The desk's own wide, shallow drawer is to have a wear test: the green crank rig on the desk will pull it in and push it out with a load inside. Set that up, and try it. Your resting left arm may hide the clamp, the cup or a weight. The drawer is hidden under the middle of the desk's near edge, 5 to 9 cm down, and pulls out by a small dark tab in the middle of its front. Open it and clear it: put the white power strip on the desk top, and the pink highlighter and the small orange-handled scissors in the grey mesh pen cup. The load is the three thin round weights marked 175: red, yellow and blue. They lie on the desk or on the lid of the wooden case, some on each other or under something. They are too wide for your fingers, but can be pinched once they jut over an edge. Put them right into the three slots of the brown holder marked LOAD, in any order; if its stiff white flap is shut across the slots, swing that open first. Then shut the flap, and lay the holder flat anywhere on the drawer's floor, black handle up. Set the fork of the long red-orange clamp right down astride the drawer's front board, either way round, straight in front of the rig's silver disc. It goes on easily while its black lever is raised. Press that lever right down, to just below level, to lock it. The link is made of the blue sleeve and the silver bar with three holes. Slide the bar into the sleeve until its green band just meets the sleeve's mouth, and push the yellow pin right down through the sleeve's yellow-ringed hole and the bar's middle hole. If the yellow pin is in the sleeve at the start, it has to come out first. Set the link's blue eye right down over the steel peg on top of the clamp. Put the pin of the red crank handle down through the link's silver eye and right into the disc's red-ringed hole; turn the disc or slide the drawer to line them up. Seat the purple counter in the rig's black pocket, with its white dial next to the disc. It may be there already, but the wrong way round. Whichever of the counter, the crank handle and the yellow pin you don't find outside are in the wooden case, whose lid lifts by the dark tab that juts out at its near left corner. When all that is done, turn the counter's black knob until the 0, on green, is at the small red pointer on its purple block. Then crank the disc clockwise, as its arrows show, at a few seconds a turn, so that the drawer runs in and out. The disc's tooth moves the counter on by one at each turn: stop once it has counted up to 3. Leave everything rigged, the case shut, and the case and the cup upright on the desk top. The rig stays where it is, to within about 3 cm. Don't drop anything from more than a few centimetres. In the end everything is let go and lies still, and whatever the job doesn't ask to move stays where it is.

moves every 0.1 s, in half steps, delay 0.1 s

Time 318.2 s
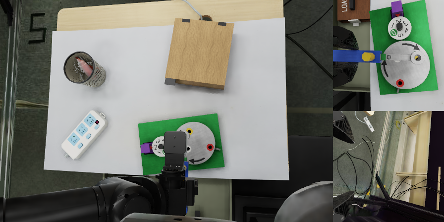C578 R638668334479557579597500525093e623629203 L479690220499600500600501498024e420564216

L554498432497504497490
L538498455
L539498459499502498490
L545498457
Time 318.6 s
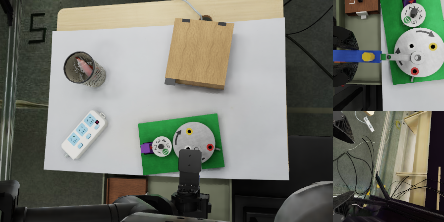C578 R638668334479557579597500525093e623629203 L488690210499600500600501495024e422573214

L561498438496502499490
L543498458
L545498465497502497490
L548500462
